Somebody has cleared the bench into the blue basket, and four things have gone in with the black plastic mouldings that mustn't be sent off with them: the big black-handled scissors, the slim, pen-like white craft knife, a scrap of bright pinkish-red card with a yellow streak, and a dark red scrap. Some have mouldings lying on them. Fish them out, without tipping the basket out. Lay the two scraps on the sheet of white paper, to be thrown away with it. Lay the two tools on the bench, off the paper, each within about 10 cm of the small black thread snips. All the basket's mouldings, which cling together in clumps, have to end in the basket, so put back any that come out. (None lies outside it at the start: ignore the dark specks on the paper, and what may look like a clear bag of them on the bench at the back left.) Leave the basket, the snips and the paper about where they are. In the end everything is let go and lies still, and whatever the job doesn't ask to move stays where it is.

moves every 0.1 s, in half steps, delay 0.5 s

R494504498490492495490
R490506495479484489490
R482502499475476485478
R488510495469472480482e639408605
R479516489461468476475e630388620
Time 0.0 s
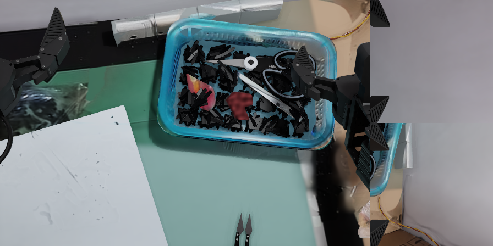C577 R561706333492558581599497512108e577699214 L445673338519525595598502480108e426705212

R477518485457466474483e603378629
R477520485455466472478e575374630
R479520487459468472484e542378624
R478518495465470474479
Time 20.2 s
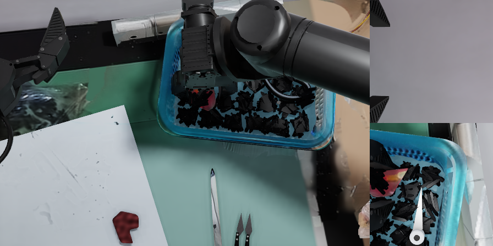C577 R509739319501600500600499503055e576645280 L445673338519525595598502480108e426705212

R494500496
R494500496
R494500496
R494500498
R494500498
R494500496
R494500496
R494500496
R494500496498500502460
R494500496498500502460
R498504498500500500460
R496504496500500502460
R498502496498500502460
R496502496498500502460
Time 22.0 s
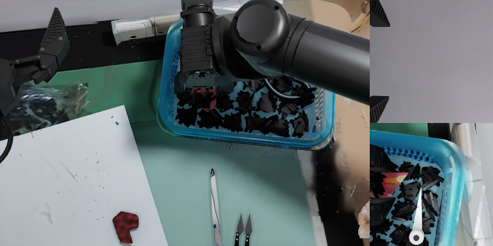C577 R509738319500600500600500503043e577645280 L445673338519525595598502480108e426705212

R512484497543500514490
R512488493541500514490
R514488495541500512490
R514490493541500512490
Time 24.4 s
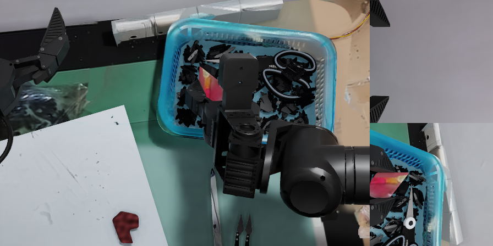C577 R509726316484581556599515506043e598654265 L445673338519525595598502480108e426705212

R429504443458508492490e410482537
R425522436462510494490e405488529
R423532434470510494490
R426558426482508497490
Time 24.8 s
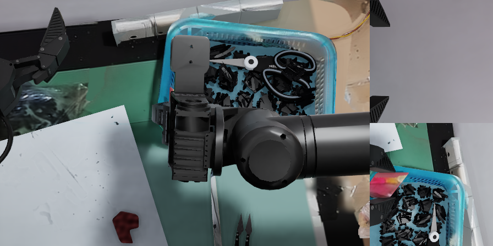C577 R497720304493595530600507498043e584651275 L445673338519525595598502480108e426705212

R426574428494508500490
R449574440e440518495
R468566460e456504498
R491544488
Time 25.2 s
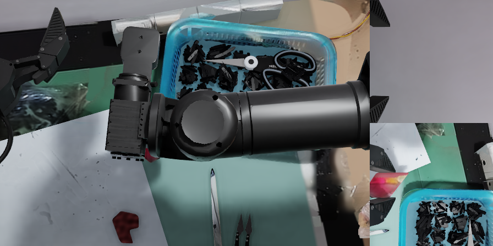C577 R482724290500600502599501490043e566651280 L445673338519525595598502480108e426705212

R496528494
R496514498500500500517
R496506498500498500517e492486504
R496500498500498500515e492486506
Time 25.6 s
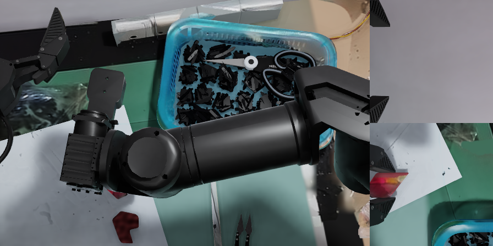C577 R471738279499600499599501486043e554657279 L445673338519525595598502480108e426705212

R498498502502500500507
hold
hold
hold
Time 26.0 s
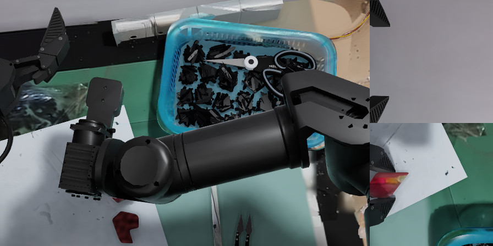C577 R471741279500600499599500486048e552657279 L445673338519525595598502480108e426705212

hold
R510464507500494500500
R521428517500488498500
R538422544504472498500
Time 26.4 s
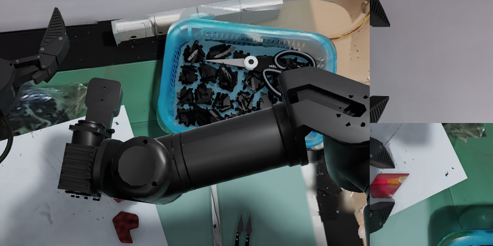C577 R471741279500600500599500486059e552655280 L445673338519525595598502480108e426705212

R551434556506458498500
R563450563506454496500
R561458563506454496500
R565466565508456496493
R567472565506454496493
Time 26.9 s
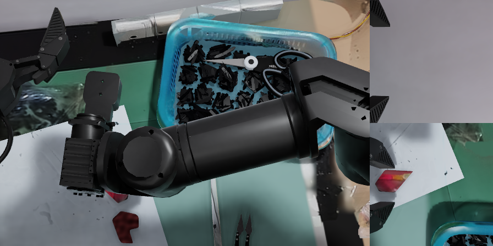C577 R475731281502600499600498499059e556649281 L445673338519525595598502480108e426705212

R569480565506454494491
R569482567508454494494
R571486565506454494494
R571486565506456494500
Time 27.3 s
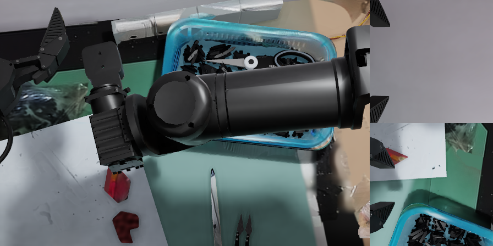C577 R487723292504600504594495534058e565638283 L445673338519525595598502480108e426705212

R571490565506456494495
R569490563506454496500
R569494563504454496500
R569498561504454496500
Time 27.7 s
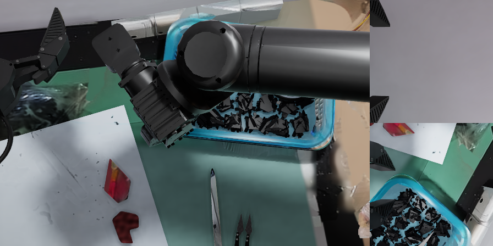C577 R501720303505599509575491566049e570630283 L445673338519525595598502480108e426705212

R567504559504456498500
R573510558502452498500e565444477
R573510556504456496500e559422477
R579508552504458492500e551426477
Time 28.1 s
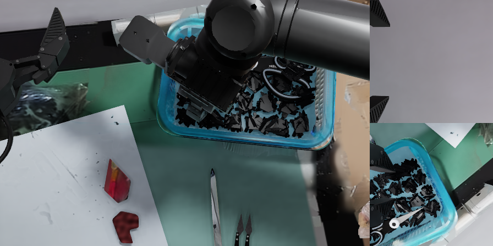C577 R516719316505599515546485587045e576629282 L445673338519525595598502480108e426705212

R557506527502476492500e529458485
R528502507502496494500
hold
hold
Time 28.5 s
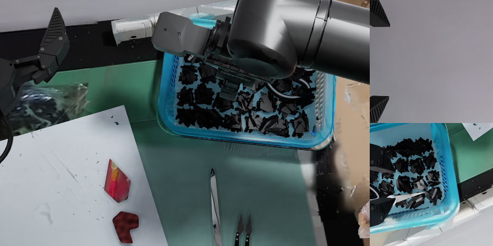C577 R524721327501598518523483596045e583628280 L445673338519525595598502480108e426705212

hold
hold
R500528506
R500558508
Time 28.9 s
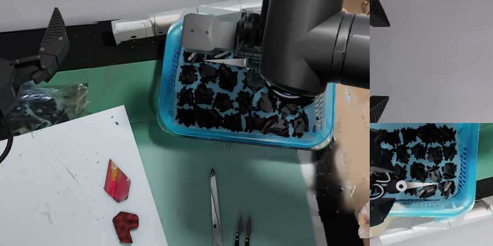C577 R532722330503598518512481598045e587621278 L445673338519525595598502480108e426705212

R504570502
R504562500
R502548504
R502538502
R504522500496508500500
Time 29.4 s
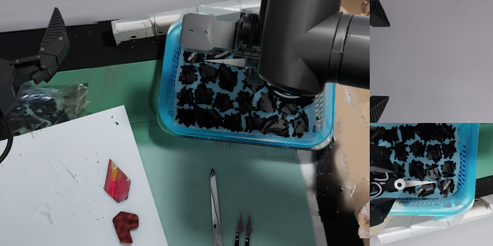C577 R531726332502598519512480597045e587624278 L445673338519525595598502480108e426705212

R506512498492516502500
R508508496490520502500
R512508493490522501500
R510508492492514500460
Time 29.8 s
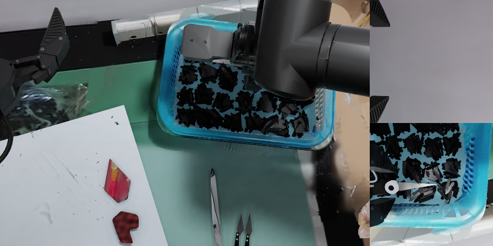C577 R532736332503598519512481597045e585629279 L445673338519525595598502480108e426705212

R508510494496506500460
R507512488496502498465
R509512486496502498477e504514498
R511510489498502498484e502516498
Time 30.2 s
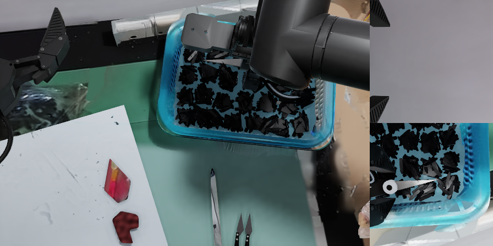C577 R532737332503599513524486596045e583631280 L445673338519525595598502480108e426705212

R500500500500500500494
R500500500
hold
hold
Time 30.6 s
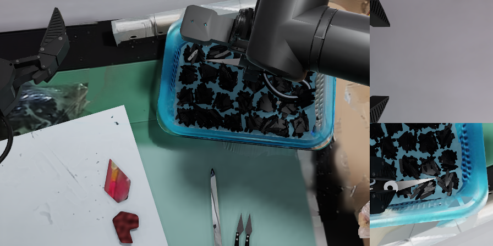C577 R531735331502599512526488596006e582631280 L445673338519525595598502480108e426705212

hold
hold
R504484498498512500514
R506468498496526502508
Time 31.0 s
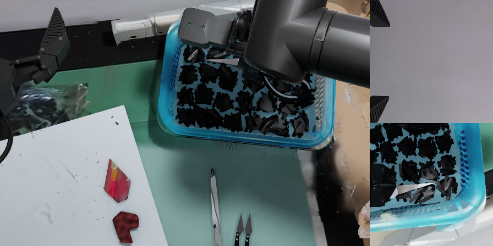C577 R531735330502599512525488596000e583632280 L445673338519525595598502480108e426705212

R506468494494534504510
R511478485492538506506
R519490477492540506509e512506495
R523494477492542506507e518498493
R531494480494542502509
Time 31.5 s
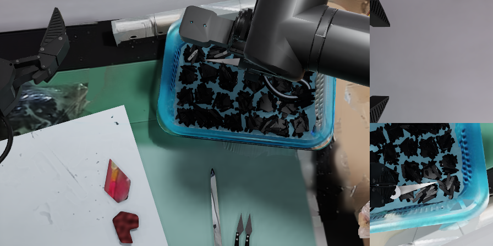C577 R532732330504599510534489593007e583633279 L445673338519525595598502480108e426705212

R531494480494540504507
R523498481494532504507
R519500487494526502500e520480493
R510502492496512500500e508480498
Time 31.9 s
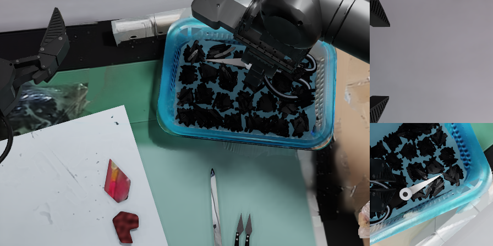C577 R535729325502600504559496581015e585635278 L445673338519525595598502480108e426705212

R510498503
hold
hold
hold
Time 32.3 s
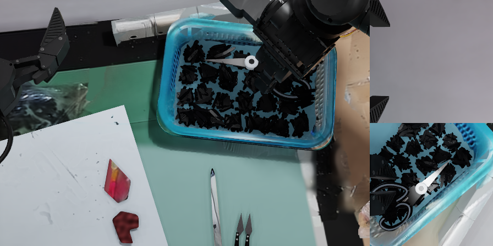C577 R539728321499600499577501564022e589635276 L445673338519525595598502480108e426705212

R502516500
R502534500
R498538496
R496530496
R496522498
R498516498
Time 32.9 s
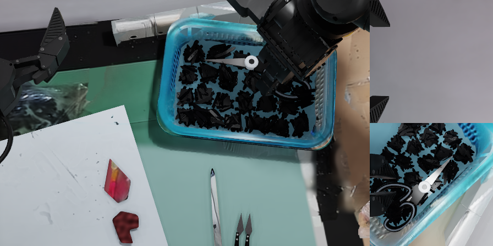C577 R541729322501600500578500563023e590634276 L445673338519525595598502480108e426705212

R498514498e500492502
R498514496e500492502
R500514496
R500514496
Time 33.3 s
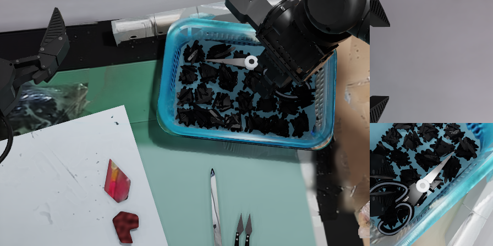C577 R541735321501600500578500563023e589636276 L445673338519525595598502480108e426705212

R500514496
R500514496
R500512496
R500512496
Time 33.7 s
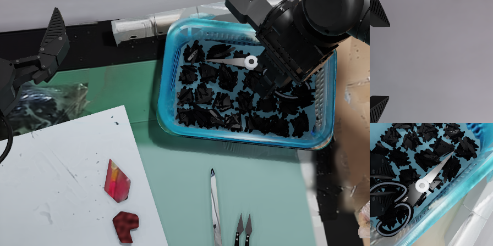C577 R541735322500600500577500563024e589635277 L445673338519525595598502480108e426705212

R500514496
R500514496
R500512496
R500512496
R500514496
R500514496
R500512496
R498510494
R498508490
R495508482
R493508476
R492508468
R492508466
R495508470
R497508474
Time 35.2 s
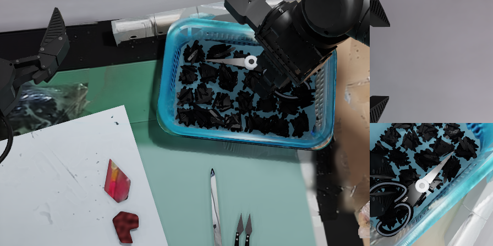C577 R540735321501600501578499563025e589635276 L445673338519525595598502480108e426705212

R499508480
R501508486
R501508488
R501508488
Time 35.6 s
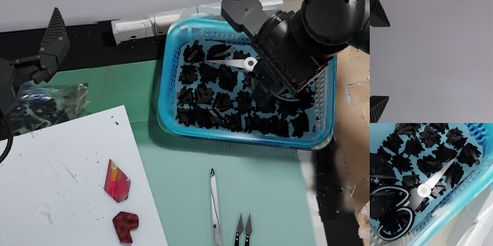C577 R539735318501600501578499563025e591635276 L445673338519525595598502480108e426705212

R501508488
R501508488
R501508488
R501508488
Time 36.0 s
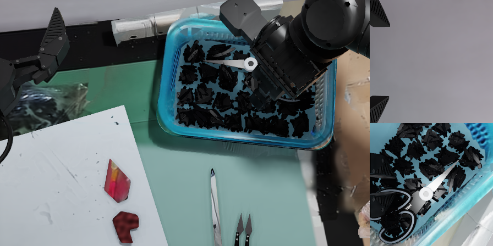C577 R538735317500600501578499563025e591635275 L445673338519525595598502480108e426705212

R501508488
R501508488
R501508488
R501508488
R501508488
R498486500500488498500
R495464510504476498500
R485464525510466498500
R478474533512460497500
R475486529510458496506
R474488531512460495506e479470513
R473490529512460495507e483464511
R481492529512458493505
R479492529512458493506
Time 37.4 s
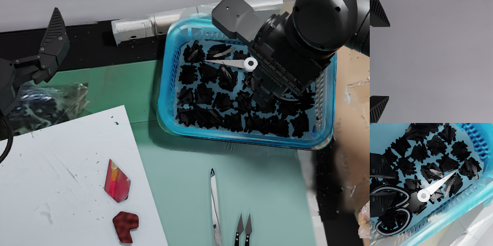C577 R538731319503600505561495579025e589632277 L445673338519525595598502480108e426705212

R479492527512460495500
R483492521508468496500
R489494517506476496500
R493494512504486498500
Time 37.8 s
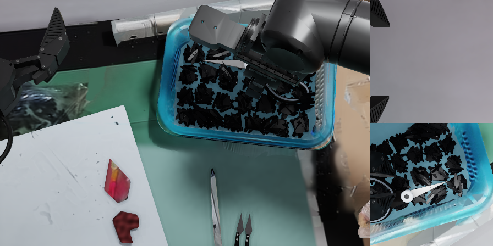C577 R534730325503599512539488591030e586628278 L445673338519525595598502480108e426705212

R496496504
R496496504
R496496504
R496496504
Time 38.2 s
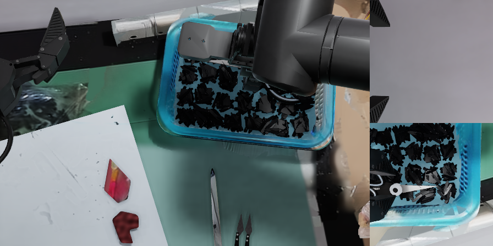C577 R530729330503598520512480597035e585624279 L445673338519525595598502480108e426705212

R496496504
R496498502
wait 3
R498514506502500500505
R499530510502502500505
R500538504
R504536500
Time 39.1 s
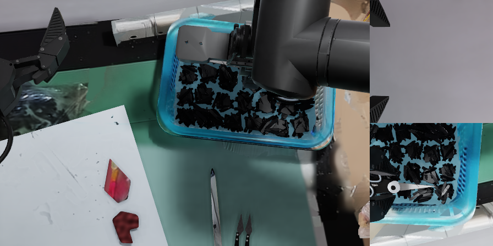C577 R530729330503598520510480597035e584623279 L445673338519525595598502480108e426705212

R504526500
R504520500
R502514500
R502512498
R502508496
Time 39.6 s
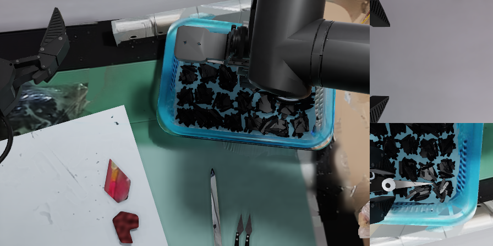C577 R529734332502598521511479597039e583626280 L445673338519525595598502480108e426705212

R502506496
R502506496
R502504496
R502504496
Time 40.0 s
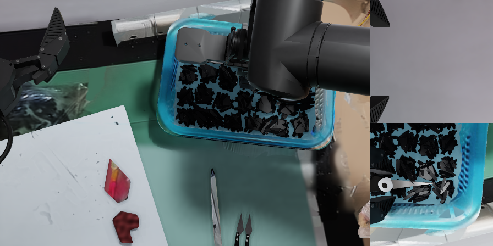C577 R529737333503598521511479597039e582627280 L445673338519525595598502480108e426705212

R502504496
R502504496
R502504496
R502504496
R502504498
R502502498
R502502496
R502504496
R506502496490508502500
R512502495484518503500
R516504493482522503500
R518506491482520503495
R516506493490512501460
R516508495496506496460
R513510489496504496467
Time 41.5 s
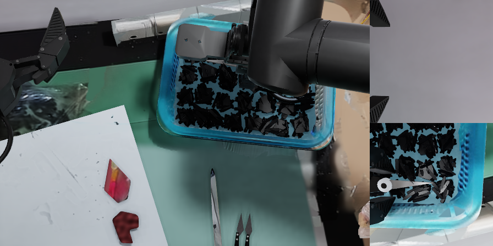C577 R530737333502599516517484597041e581627280 L445673338519525595598502480108e426705212

R514510491496502498467
R514510491498502498468
R514510491
R514510491
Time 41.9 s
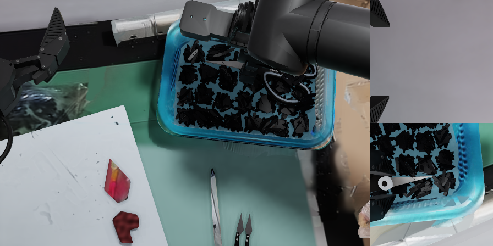C577 R530736333501599510525490596034e580627281 L445673338519525595598502480108e426705212

R514510491
R514510491
R514510491
R514510491
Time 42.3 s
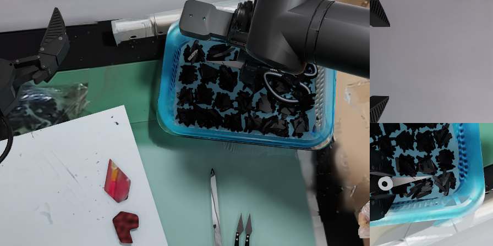C577 R530736333501600510525490596033e580627281 L445673338519525595598502480108e426705212

R514510491
R514510491
R514510491
R514510491
R514510491
R514510491
R514510491
R511510487496504498490
R509510482496508498490
R509510476496510498490
R505510474496510498473
R505512474496506498477
R505512478496504498481
R500500500500500500488
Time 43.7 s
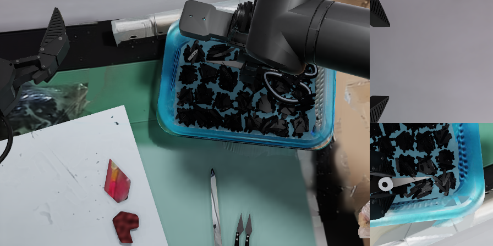C577 R530736333502599510527490596028e580628281 L445673338519525595598502480108e426705212

R500500500
hold
hold
hold
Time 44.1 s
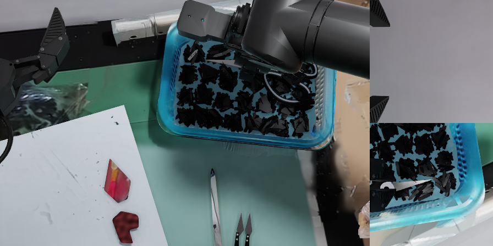C577 R530735331502599510531489594003e580628281 L445673338519525595598502480108e426705212

R502492500
R502482500
R498476506506492498518
R493474514512484497518
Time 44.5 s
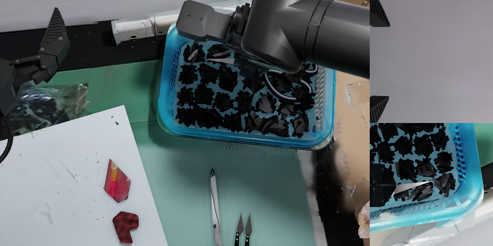C577 R530735331502599510530490595000e580628281 L445673338519525595598502480108e426705212

R489488515516478495535
R489500517518474495526
R492504508512482497516
R498500504506492500506
R500496506
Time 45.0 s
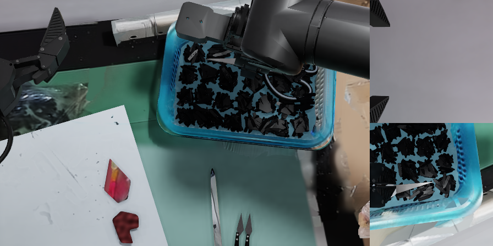C577 R530732331503599512526487596007e580627281 L445673338519525595598502480108e426705212

R500494506
R498492506
R498492506
R498494506
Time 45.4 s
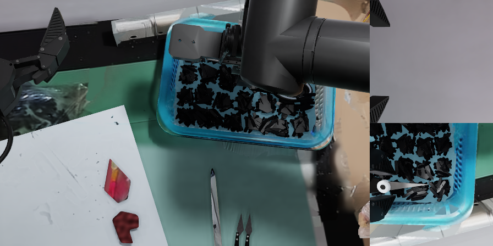C577 R528733333503598522512478597036e581626280 L445673338519525595598502480108e426705212

R498496504
R498496502
R498496502
hold
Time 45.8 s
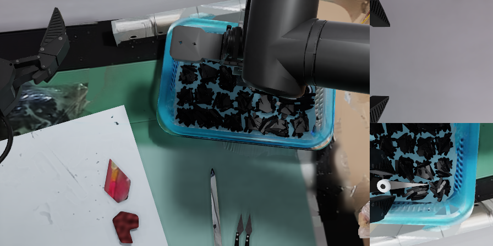C577 R528733333503597522511477597036e581626280 L445673338519525595598502480108e426705212

hold
hold
R500512504
R500522506
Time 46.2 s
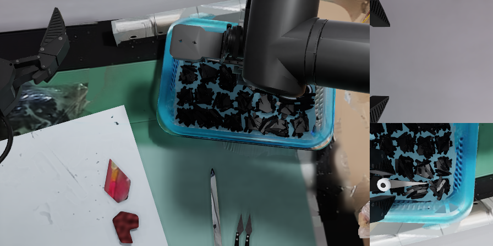C577 R528732333503597523512477597036e581626280 L445673338519525595598502480108e426705212

R500526502
R500524498
R500518500
R500514498
R500510498
R500506498
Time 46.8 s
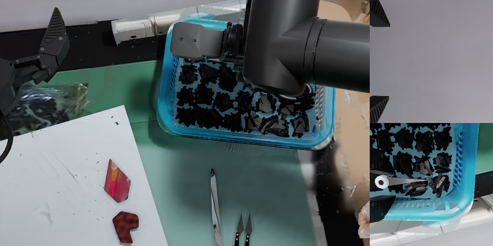C577 R528735335503597523512477596036e581627280 L445673338519525595598502480108e426705212

R500506496
R500506496
R500506496
R500506496
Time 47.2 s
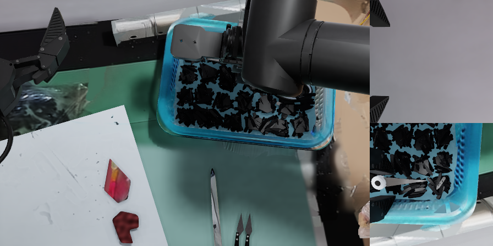C577 R528737335503597523512477596037e580628281 L445673338519525595598502480108e426705212

R500504496
R500504496
R500504496
R500504498
R500504498
R500504496
R500504496
R500504496494500498500
R500504494488500501500
R500506494486500501500
R504506496486500501500
R504504496488500501496
R506504498488500501500
R506504502492500498500
R506502504
